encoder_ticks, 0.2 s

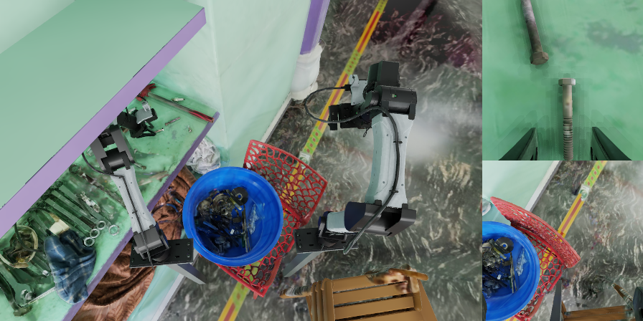R joints -14 76 98 -84 -7 -11, 269 -326 306, 48 0 -88, -2 -100 -2, 98. L joints 19 149 131 -73 35 92, 500 347 21, 17 -54 -82, -96 -29 -1, 37. Camera -194 15 946, 49 -3 -87, -8 -100 -1
1892,2911,3166,1088,1974,1928,98,2260,3743,3543,1216,2441,3094,37

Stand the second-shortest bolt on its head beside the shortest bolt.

1892,2911,3166,1088,1974,1928,98,2253,3756,3544,1218,2445,3087,38
